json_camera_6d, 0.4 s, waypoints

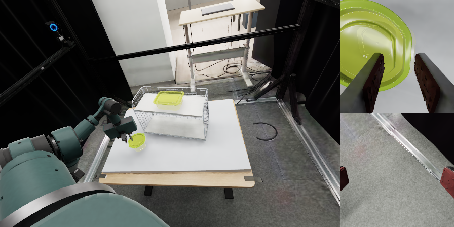R 719 500 420, 57 22 79, 68 41 -60, 86. L -235 149 916, 21 71 67, -94 34 -6, 26. Base. Head 44 49. Camera 768, -21 -70 -68
{"right": {"position": [0.719, 0.500, 0.420], "rotation": [0.461, -0.883, -0.085, 0.681, 0.414, -0.604], "gripper": 0.086}, "left": {"position": [-0.235, 0.149, 0.916], "rotation": [0.268, 0.622, -0.736, -0.939, 0.338, -0.056], "gripper": 0.026}, "base": [0.000, 0.000, 0.000], "head": [0.772, 0.848]}

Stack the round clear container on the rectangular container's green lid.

{"right": {"position": [0.718, 0.500, 0.421], "rotation": [0.461, -0.883, -0.085, 0.682, 0.414, -0.603], "gripper": 0.086}, "left": {"position": [-0.241, 0.156, 0.918], "rotation": [0.264, 0.625, -0.734, -0.942, 0.330, -0.058], "gripper": 0.027}, "base": [0.000, 0.000, 0.000], "head": [0.771, 0.849]}
